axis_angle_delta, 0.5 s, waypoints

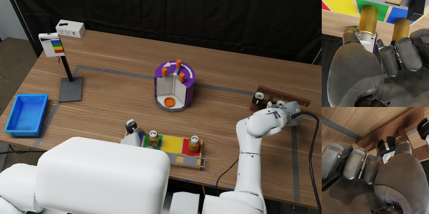R 613 -454 94, 57 15 -81, -14 99 8, 40, tips -23 -131 245, -20 -184 246, -3 -139 141, 17 -141 135, 35 -148 125. L 378 39 95, 54 -31 -78, 58 81 8, 47, tips -65 137 225, -63 195 226, -30 149 127, -9 151 124, 10 157 116. Camera -168 -104 1093, 58 10 -81, 17 -98 0

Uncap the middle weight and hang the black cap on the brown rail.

right position: 1.6 -0.5 -0.4; rotation: 0.17 -0.90 -0.40 0.2; gripper: 0.0; thumb: 0.0 0.0 0.0; index: 0.0 0.0 0.0
left position: 0.0 0.0 0.0; gripper: 5.0; thumb: 0.0 0.0 0.0; index: 0.0 0.0 0.0; ring: 0.0 0.0 0.0
